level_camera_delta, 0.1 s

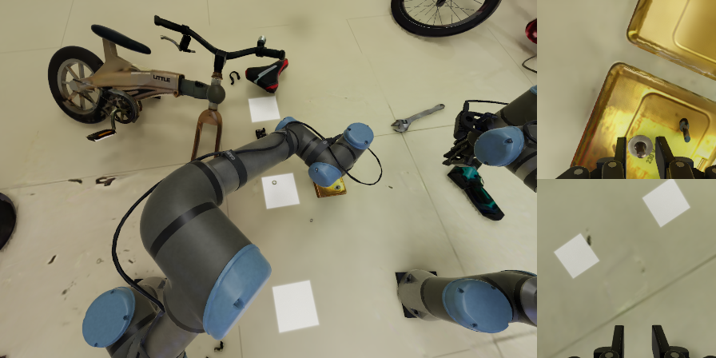R 615 637 326, 0 100 -1, 40 1 92, 26. L 245 788 308, 0 100 0, 83 0 56, 27. Camera 817, 1 93 37, 100 -1 0

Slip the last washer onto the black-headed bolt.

R500500500500500500501 L490478500500495500504
